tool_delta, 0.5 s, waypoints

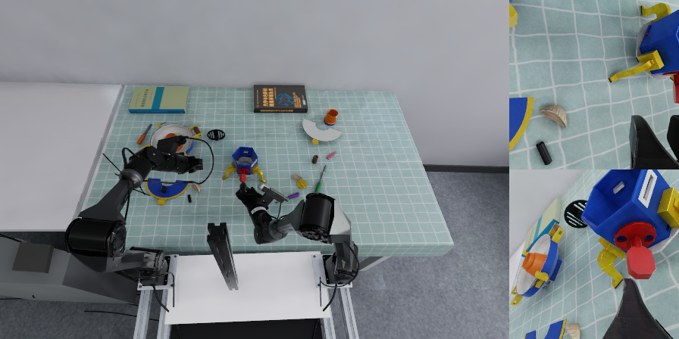R -11 880 458, -28 36 89, 70 71 -7, 39. L -190 800 498, 45 81 38, 89 -43 -13, 20. Camera 968, 1 85 52, 100 -2 0

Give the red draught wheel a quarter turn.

R501496557502503499501 L501500500500500500501
